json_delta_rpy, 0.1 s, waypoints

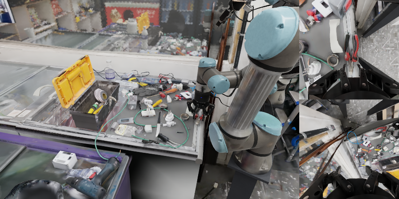R 379 -231 418, 50 0 -87, 2 100 1, 88. L 293 186 32, 0 0 -100, -97 -23 0, 43. Camera 26 1079 708, 46 -71 -53, -84 -54 0

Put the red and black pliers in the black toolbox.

{"left": {"position": {"x": 0.0, "y": 0.0, "z": -12.4}, "rotation": {"roll": 0.4, "pitch": -0.3, "yaw": 1.0}, "grip": 0.51}}
